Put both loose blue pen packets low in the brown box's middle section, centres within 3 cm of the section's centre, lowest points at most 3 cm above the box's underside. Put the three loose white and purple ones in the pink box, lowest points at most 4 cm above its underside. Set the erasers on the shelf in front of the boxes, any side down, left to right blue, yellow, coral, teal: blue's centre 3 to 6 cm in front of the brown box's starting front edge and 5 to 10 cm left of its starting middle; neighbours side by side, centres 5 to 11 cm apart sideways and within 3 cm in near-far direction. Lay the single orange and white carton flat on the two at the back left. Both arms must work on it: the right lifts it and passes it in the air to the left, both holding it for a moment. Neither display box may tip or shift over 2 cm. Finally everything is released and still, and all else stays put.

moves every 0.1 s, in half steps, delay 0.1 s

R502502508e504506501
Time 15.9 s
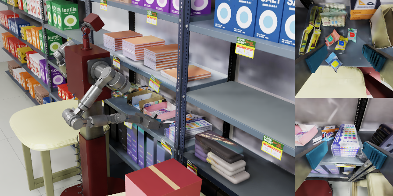C522 R526738733578537551556499417074e412703664 L435736909546583532559498419074e356719893

R505508529504498505500e521522501 L501494506
R506514557508494510500e541542503 L501494506
R506520585512490515500e562558507 L502498504
R502524606511484517500e583570511 L502498504
R497524618505480518500e603572517 L501496503
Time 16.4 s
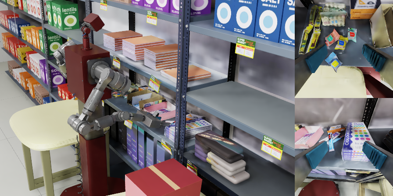C522 R527741748571540558560509421074e422712665 L435736909546583532559498419074e356719893

R492528619496478517500e619568523
R488532609488476514500e632558529
R489536591481476511500e637544532
R496540564474480507500e637528535
R509542537467486503500e630514535
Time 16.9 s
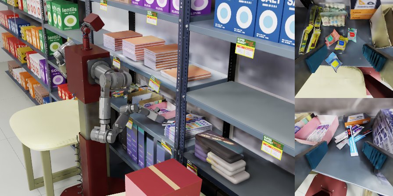C522 R524752777550557565575510434074e456726673 L435736909546583532559498419074e356719893

R521540511463490498500e621502534
R530532494464494496500e606492528
R535524482470498495500e586486522
R532516480477500495500e561486516
R520508484485500497500e535490509
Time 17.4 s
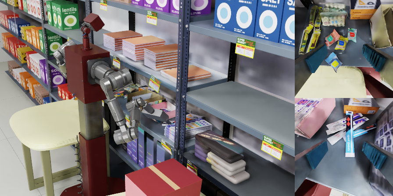C522 R530759777549571550577490437074e480726679 L435736909546583532559498419074e356719893

R507502493494500498500e514496504
hold
hold
hold
hold
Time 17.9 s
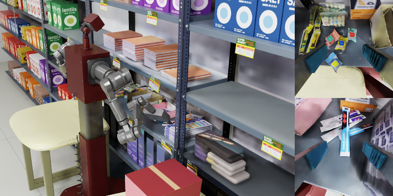C522 R532760775550573546577486438074e484725680 L435736909546583532559498419074e356719893

R501506503500500500462
R502512504500500500462
R502512501500500500484
R501512503500500500495
R501510503
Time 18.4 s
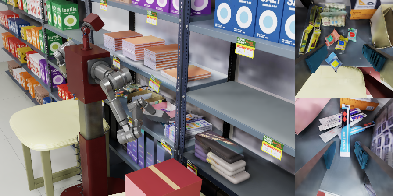C522 R532762775550573546577486438038e484725680 L435736909546583532559498419074e356719893

R502508501
R501508503
R501508503501500498500
R502508501
R500508500
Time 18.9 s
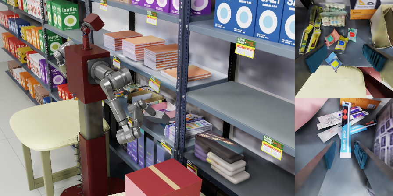C522 R533764776551572546577486438037e483725679 L435736909546583532559498419074e356719893

R501508503
R501508503
R502508501
R502508501
R499508502501500498500
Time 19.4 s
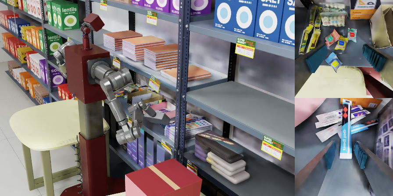C522 R533766776552572547577485438037e483725679 L435736909546583532559498419074e356719893

R499508502
R498506499
R498504499
R497504501
R497504501
R498504499
R496504499
R496504499
R498504499
R498504499
R497504501
R496504499
R497504498
R498504499
R497502501502502504495
R496504499502502504495
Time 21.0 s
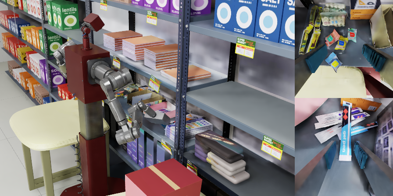C522 R534766777553570547578483439036e483725679 L435736909546583532559498419074e356719893

R497504498501502503490
R498504499501504503490
R497504501502504504490
R497504501502502504490
R497504501501502503490
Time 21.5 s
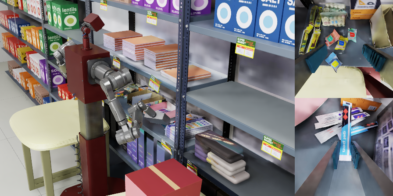C522 R534766777553570547578483439018e483725679 L435736909546583532559498419074e356719893

R497504498501502503491
R496504499502502504493
R497504501502502504495
R497502501501502503495
R497504498501504503495
